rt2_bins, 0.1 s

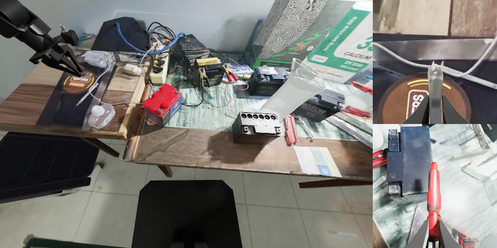R 469 -544 141, 43 46 -78, 79 -61 6, 9. L 586 384 98, 0 -30 -95, -100 1 0, 12. Base. Camera 217 26 399, 49 -3 -87, -1 -100 2

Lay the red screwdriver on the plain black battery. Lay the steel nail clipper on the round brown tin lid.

0 131 133 125 128 128 125 255 130 136 126 132 126 128 255 128 128 128
